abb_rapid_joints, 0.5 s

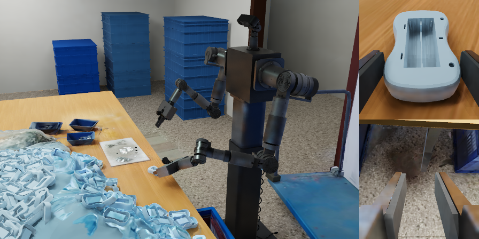R joints 103 -87 -79 -119 7 98 -11, 436 -359 59, 57 1 -83, 4 -100 2, 20. L joints -104 -84 112 -91 -54 58 49, 586 160 21, 38 -78 -50, -90 -45 0, 51. Camera 1038 1672 867, -33 -88 -34, -94 35 0
T_ROB_R: MoveAbsJ [103.0,-86.9,-78.5,-119.0,7.5,98.3,-11.5], vmax, fine, tool0;
T_ROB_R: g_MoveTo 20.1;
T_ROB_L: MoveAbsJ [-104.4,-83.8,111.9,-90.7,-53.6,57.5,49.4], vmax, fine, tool0;
T_ROB_L: g_MoveTo 50.7;

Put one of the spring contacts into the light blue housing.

T_ROB_R: MoveAbsJ [104.9,-86.5,-79.7,-119.1,7.4,101.3,-10.1], vmax, fine, tool0;
T_ROB_R: g_MoveTo 19.5;
T_ROB_L: MoveAbsJ [-105.5,-83.9,112.4,-89.2,-55.1,58.2,51.1], vmax, fine, tool0;
T_ROB_L: g_MoveTo 36.1;
